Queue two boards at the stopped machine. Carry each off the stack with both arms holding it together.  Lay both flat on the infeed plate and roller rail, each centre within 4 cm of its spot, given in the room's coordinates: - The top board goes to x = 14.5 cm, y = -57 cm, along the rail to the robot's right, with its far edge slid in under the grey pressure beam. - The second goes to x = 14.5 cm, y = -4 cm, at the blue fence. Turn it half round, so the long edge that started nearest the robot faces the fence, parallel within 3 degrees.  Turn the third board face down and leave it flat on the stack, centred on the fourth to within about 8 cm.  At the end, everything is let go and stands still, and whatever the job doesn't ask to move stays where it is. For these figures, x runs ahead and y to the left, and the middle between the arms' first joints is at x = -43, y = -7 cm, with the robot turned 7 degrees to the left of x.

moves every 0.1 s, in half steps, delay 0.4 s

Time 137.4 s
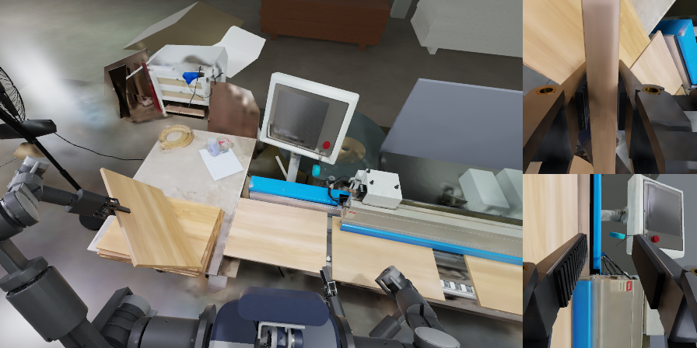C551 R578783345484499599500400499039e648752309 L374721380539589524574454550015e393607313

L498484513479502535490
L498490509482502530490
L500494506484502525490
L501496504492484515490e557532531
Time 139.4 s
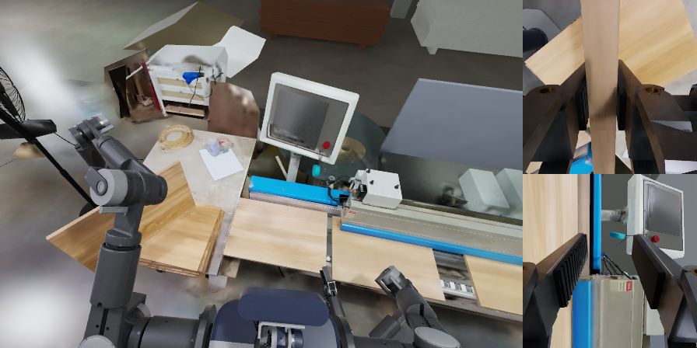C551 R578783345484499599500400499039e648752309 L375714385502600499419502559015e439627339

L498498499500432500490e500502500
L500498500500450500490
L498498501500460500490
L498498501500482500490
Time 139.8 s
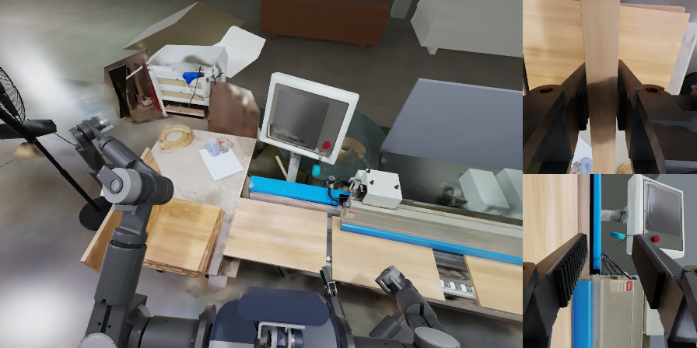C551 R578783345484499599500400499039e648752309 L375714385501600499400501504015e440630341

hold
hold
hold
hold
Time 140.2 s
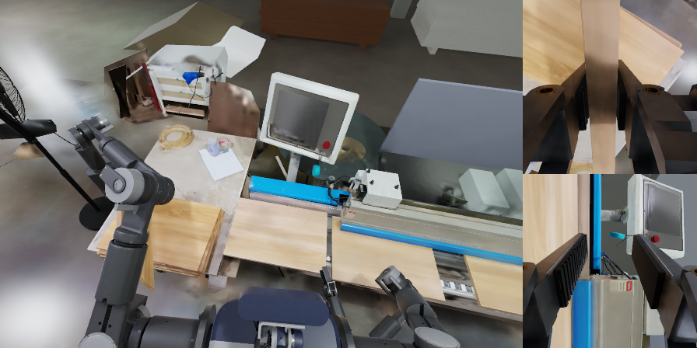C551 R578783345484499599500400499039e648752309 L375714385501600499405501469015e441631342

L499502498506496486490
L498504494510490470490
L490508486511486466490
L484512482512486469490
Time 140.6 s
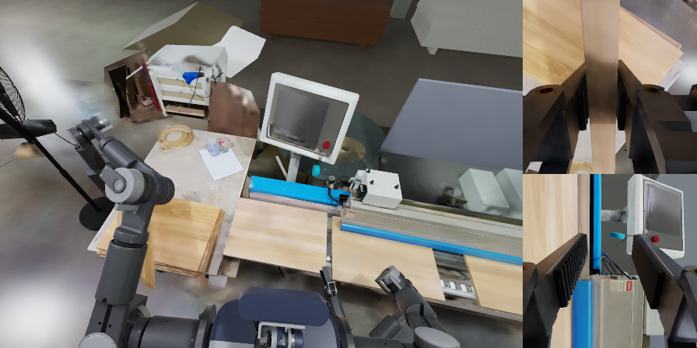C551 R578783345484499599500400499039e648752309 L375714385501600499405501469015e439631342

L490508486508492483490
L492508486506492486490
L491510484510492483490
L488514481509490481490
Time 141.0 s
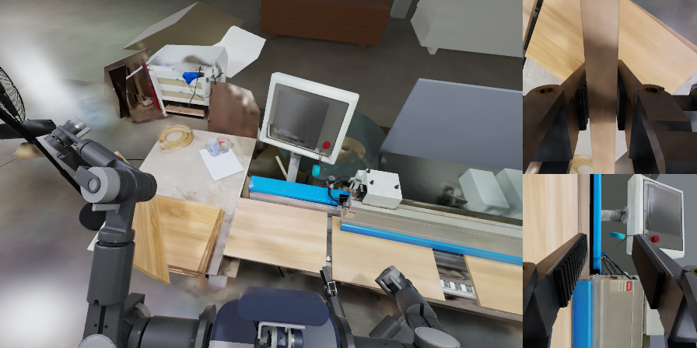C551 R578783345484499599500400499039e648752309 L374715384519598507409520463015e429627341

L492510488504494486490
L492510488505494488490
L491514484507492488490
L488514481508492485490
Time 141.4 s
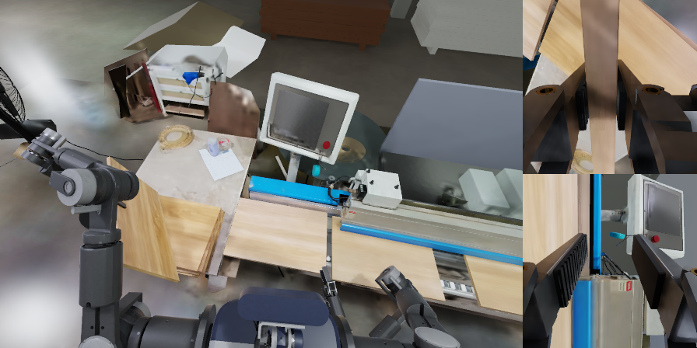C551 R578783345484499599500400499039e648752309 L371717379532594515416535459015e419624340

L488516481508492485490
L495510489505494490490
L495510489504494491490
L492514486505494488490
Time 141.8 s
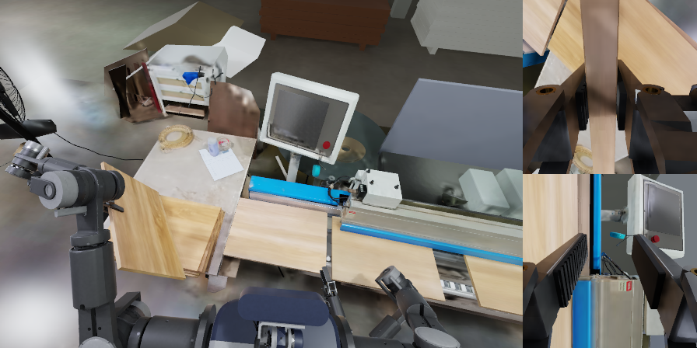C551 R578783345484499599500400499039e648752309 L369720376539590520421544457015e411623338

L491518482507492488490
L490518480507490488490
L491514482507492488490
L493514483507492488490
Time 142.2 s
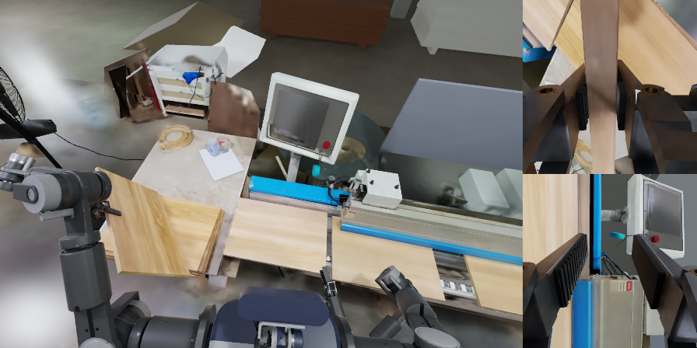C551 R578783345484499599500400499039e648752309 L367722374543587525425550456015e405623337

L493518483507492490490
L493520483507492490490
L493518483507492488490
L493518483507492488490
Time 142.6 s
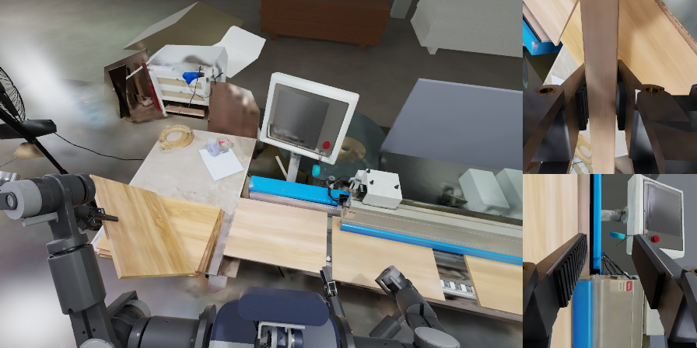C551 R578783345484499599500400499039e648752309 L365726370549582532433558454015e396623335

L494514487506494492490
L497514488506494492490
L496518487507492490490
L494520485507490490490
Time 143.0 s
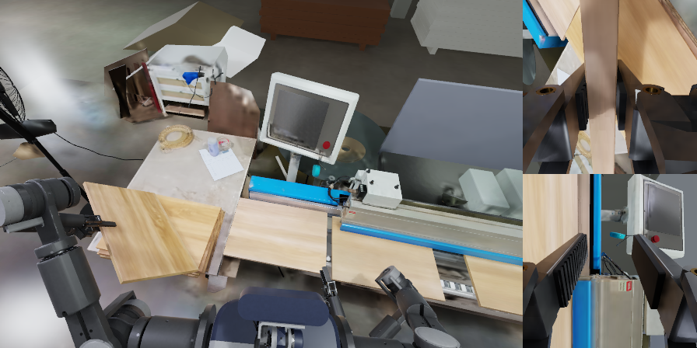C551 R578783345484499599500400499039e648752309 L363730366552576538440565453015e388624333

L494522485507490490490
L496518487507492490490
L498518486507492490490
L498522486508492491490
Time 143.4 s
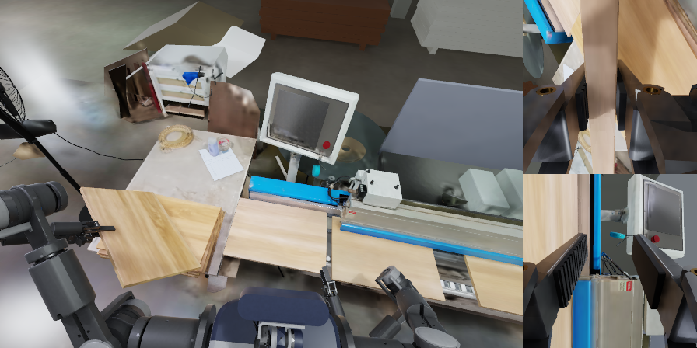C551 R578783345484499599500400499039e648752309 L361734363554571545447571454015e379626330

L498524486508492491490
L498522486507490490490
L499520488507490490490
L499522490507490490490
